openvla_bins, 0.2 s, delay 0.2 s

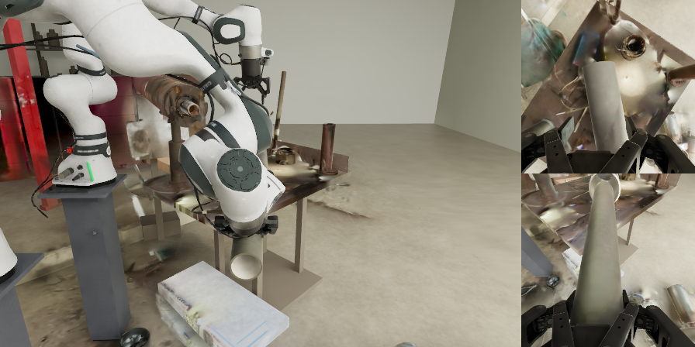R -31 149 818, 0 44 90, 100 0 0, 67. L -32 -283 1338, 3 88 47, 98 6 -17, 80. Camera 471, 0 -95 -32

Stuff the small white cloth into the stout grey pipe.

128 128 128 128 128 128 78 128 126 130 127 128 128 230
